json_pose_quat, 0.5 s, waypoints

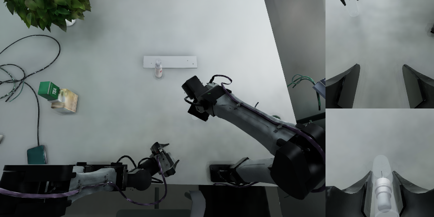R 253 -167 56, 28 -18 -94, -50 -87 2, 31. L 81 -46 65, 51 -81 -28, -85 -53 -1, 72. Camera 53 -6 729, 32 0 -95, 0 -100 0
{"right": {"position": [0.253, -0.167, 0.056], "rotation": [0.053, 0.953, -0.252, 0.160], "gripper": 0.031}, "left": {"position": [0.081, -0.046, 0.065], "rotation": [0.288, 0.698, -0.389, 0.527], "gripper": 0.072}}

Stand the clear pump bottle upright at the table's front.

{"right": {"position": [0.255, -0.165, 0.080], "rotation": [0.049, 0.953, -0.253, 0.159], "gripper": 0.000}, "left": {"rotation": [0.287, 0.699, -0.390, 0.527]}}
